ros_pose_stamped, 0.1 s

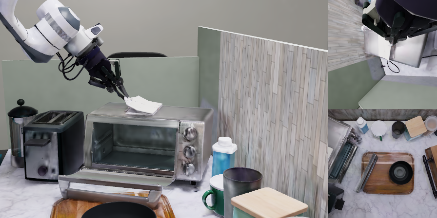R 540 432 250, 63 5 -78, -74 33 -58, 9. Camera 410 -976 551, 18 96 -24, 98 -18 1
pose: {position: {x: 0.5396, y: 0.4320, z: 0.2503}, orientation: {x: -0.551, y: 0.765, z: -0.173, w: 0.285}}
gripper: {position: 0.0089}

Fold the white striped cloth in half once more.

pose: {position: {x: 0.5316, y: 0.4215, z: 0.2561}, orientation: {x: -0.557, y: 0.738, z: -0.224, w: 0.310}}
gripper: {position: 0.0000}
